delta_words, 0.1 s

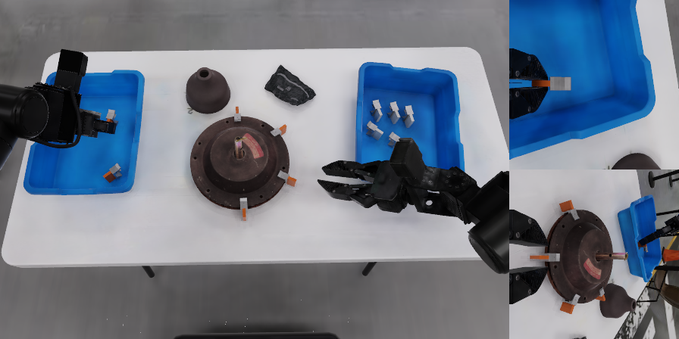R 150 729 279, -76 55 34, 40 0 92, 25. L -347 798 433, 8 92 39, 98 0 -20, 7. Camera 864, 0 93 38, 100 0 0

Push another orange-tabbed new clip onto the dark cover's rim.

R right 0 tipaway 0 open 1 L right 25 up 41 near 22 cw 6 close 7
